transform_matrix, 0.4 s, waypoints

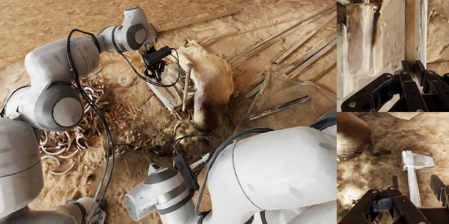R 193 -91 97, 40 -63 -67, -90 -41 -15, 51. L 633 65 107, -33 -25 -91, -59 81 0, 16. Camera 106 18 844, 41 -1 -91, -1 -100 0
right matrix: 0.181 -0.898 0.401 0.193 -0.658 -0.414 -0.629 -0.091 0.731 -0.150 -0.666 0.097; gripper: 0.051
left matrix: -0.735 -0.593 -0.329 0.633 -0.540 0.805 -0.246 0.065 0.410 -0.003 -0.912 0.107; gripper: 0.016

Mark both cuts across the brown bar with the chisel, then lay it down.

right matrix: 0.224 -0.880 0.419 0.188 -0.622 -0.460 -0.634 -0.080 0.751 -0.119 -0.650 0.090
left matrix: -0.740 -0.587 -0.329 0.638 -0.538 0.810 -0.236 0.064 0.405 0.002 -0.914 0.107; gripper: 0.000
